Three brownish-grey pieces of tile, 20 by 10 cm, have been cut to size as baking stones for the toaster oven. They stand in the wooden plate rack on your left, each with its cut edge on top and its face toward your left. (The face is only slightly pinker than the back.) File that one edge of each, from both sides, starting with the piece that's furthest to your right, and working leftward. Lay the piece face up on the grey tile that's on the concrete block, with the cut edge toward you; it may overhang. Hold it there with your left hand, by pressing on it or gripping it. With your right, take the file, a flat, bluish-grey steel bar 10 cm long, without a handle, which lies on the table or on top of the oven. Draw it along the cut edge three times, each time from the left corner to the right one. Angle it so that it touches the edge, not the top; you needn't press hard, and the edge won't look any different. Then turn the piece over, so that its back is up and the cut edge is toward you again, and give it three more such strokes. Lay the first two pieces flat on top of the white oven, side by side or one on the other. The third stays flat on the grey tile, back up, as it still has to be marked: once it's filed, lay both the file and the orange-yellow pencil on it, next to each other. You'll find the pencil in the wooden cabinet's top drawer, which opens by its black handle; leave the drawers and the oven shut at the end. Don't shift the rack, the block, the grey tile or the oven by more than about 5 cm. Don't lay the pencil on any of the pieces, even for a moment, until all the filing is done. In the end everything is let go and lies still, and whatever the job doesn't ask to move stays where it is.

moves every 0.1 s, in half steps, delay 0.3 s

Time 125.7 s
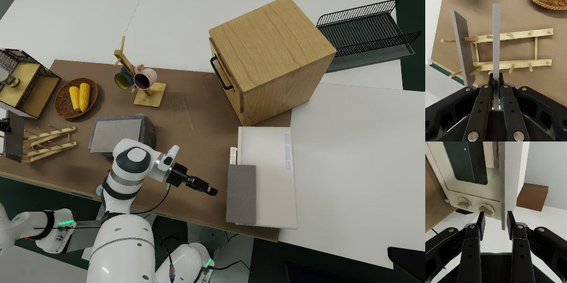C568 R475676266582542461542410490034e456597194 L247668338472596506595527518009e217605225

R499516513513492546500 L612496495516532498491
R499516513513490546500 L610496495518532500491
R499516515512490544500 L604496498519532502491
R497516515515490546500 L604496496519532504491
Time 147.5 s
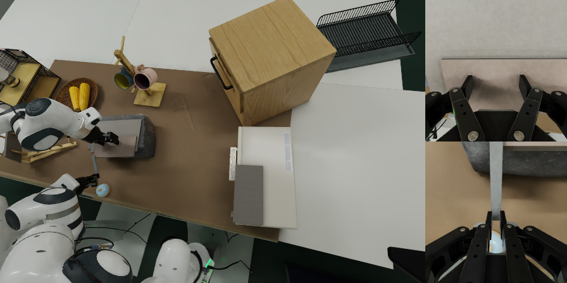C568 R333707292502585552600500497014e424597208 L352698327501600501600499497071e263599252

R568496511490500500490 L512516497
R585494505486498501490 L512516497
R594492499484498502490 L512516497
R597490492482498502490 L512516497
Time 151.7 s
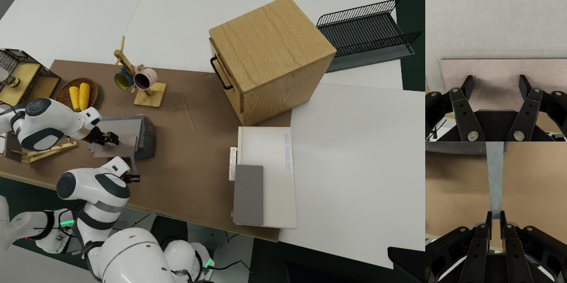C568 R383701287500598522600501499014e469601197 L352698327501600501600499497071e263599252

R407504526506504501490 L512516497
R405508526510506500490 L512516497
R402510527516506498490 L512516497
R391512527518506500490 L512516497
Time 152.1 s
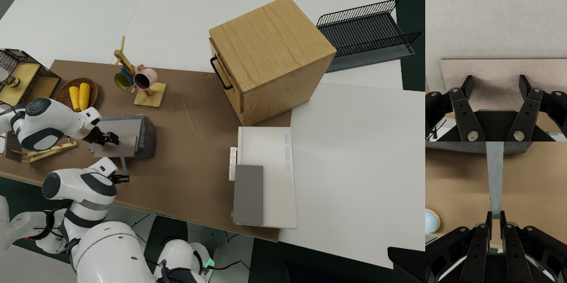C568 R371702287500598522600500499013e459598202 L352698327501600501600499497071e263599252

R407510526516504500490 L512516497
R406516530520504499490 L512516497
R403518535525504500490 L512516497
R394520539531504499490 L512516497
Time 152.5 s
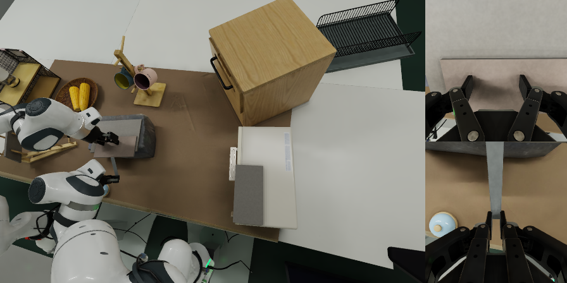C568 R360703288500596526600500499013e449596205 L352698327501600501600499497071e263599252

R407518534527504500490 L512516497
R404524539529502500490 L512516497
R402526545531502501490 L512516497
R406526546529502501490 L512516497
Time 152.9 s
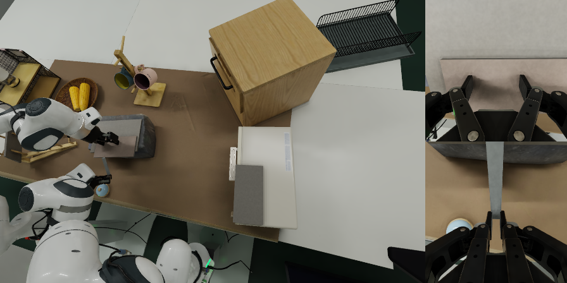C568 R349705290501594535600499498013e438595206 L352698327501600501600499497071e263599252

R419524541521502501490 L512516497
R433518538515502503490 L512516497
R451512536511500504490 L512516497
R464506531509500504490 L512516497
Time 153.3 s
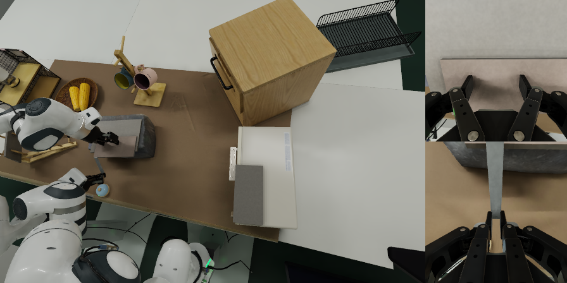C568 R339709293502589545600499498013e426596208 L352698327501600501600499497071e263599252

R490504527505500503490 L512516497
R512502524503500503490 L512516497
R536500520499500504490 L512516497
R555498516495500505490 L512516497
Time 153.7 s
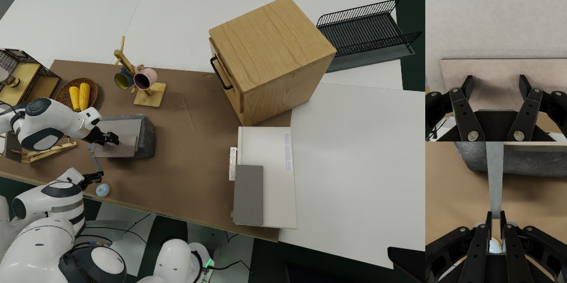C568 R334712295503588547600498497013e420598209 L352698327501600501600499497071e263599252

R570498508491498506490 L512516497
R579494502487498507490 L512516497
R581494496487498507490 L512516497
R578494492487496507490 L512516497
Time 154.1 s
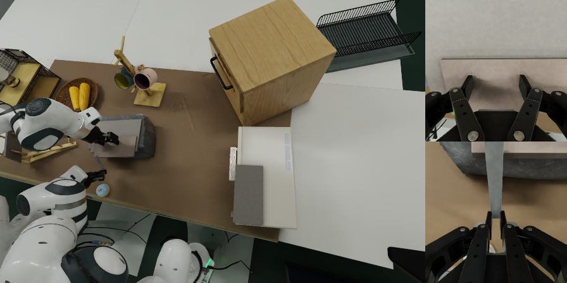C568 R339712298504589546600497496014e421597210 L352698327501600501600499497071e263599252

R577494488487496507490 L512516497
R575494487485496508490 L512516497
R575494487485498508490 L512516497
R575494487487498505490 L512516497
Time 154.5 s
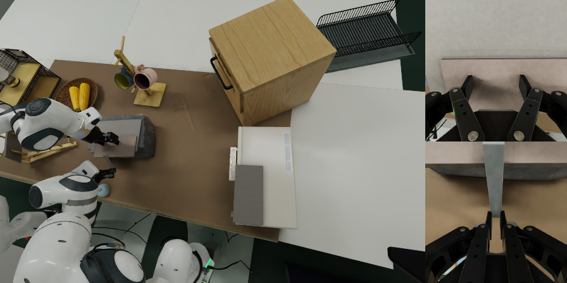C568 R351712298505591541600497496014e430596209 L352698327501600501600499497071e263599252

R577494488487498505490 L512516497
R577494486486498503490 L512516497
R577494486486498503490 L512516497
R577494486486498503490 L512516497
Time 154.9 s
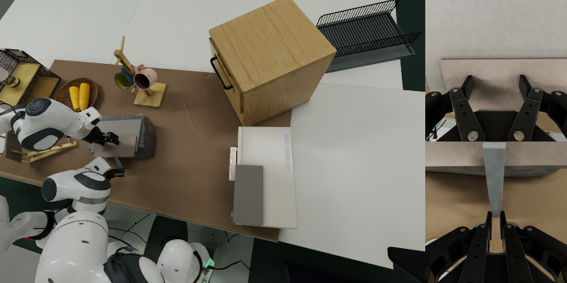C568 R362712298503594534600498496014e439595207 L352698327501600501600499497071e263599252

R577494488487498505490 L512516497
R577494488487498505490 L512516497
R573494487487498505490 L510516498
R563496487489500505490 L509516496
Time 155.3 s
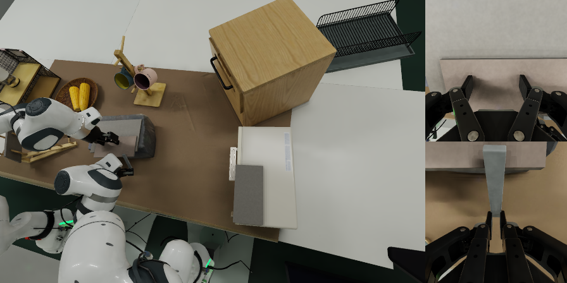C568 R373711297503596528600498497014e448596205 L352698327501600501600499497071e263599252

R553496490491500504490 L509516496
R533498490495498503490 L509516496
R521484477 L509516496
R513470460 L509516496
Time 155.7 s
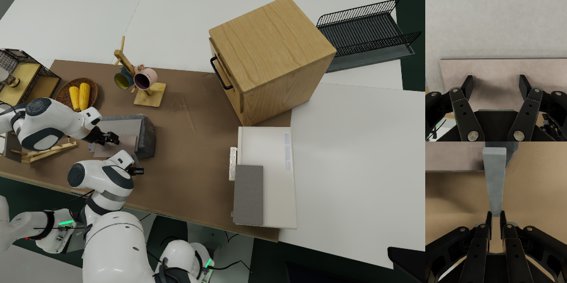C568 R384711296502597523600499497014e456597203 L352698327501600501600499498071e263599252

R508470465 L509516496
R507476476 L509516496
R506486488 L509516496
R505496495e508502490 L509516496
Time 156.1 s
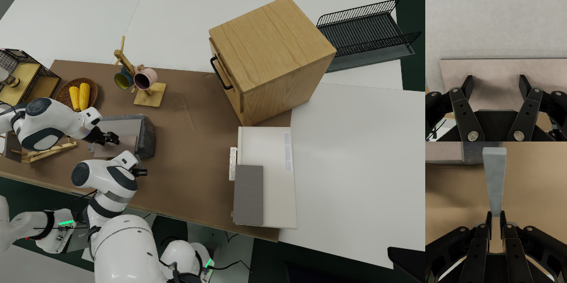C568 R388709293502598520600499497014e462599201 L352698327501600501600499498071e263599252

R504500499 L509516496
L509516496
L509516496
L509516496
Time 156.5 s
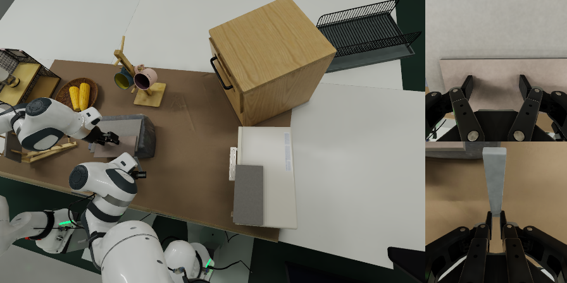C568 R388707291500598520600500498014e466600198 L352698327501600501600499498071e263599252

R501498504 L509516496
R501498504 L509516496
L509516496
L509516496
L509516496
R468502505 L509516496
R438504506 L509516496
R410506509498502500490 L509516496
